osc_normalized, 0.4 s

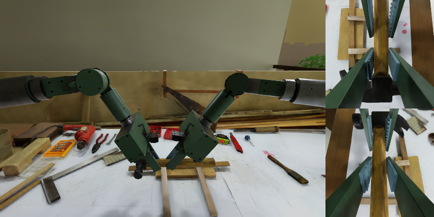R 511 -27 130, 1 57 -82, 100 0 1, 25. L 511 20 123, -1 -48 -87, -100 0 1, 23. Base. Camera 125 0 428, 95 0 -32, 0 -100 0

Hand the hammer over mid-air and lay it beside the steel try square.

[-0.003, 0.011, 0.016, 0.011, 0.001, 0.000, -0.04, 0.006, 0.012, -0.033, 0.017, 0.004, 0.003, 1.00, 0.000, 0.000, 0.000]
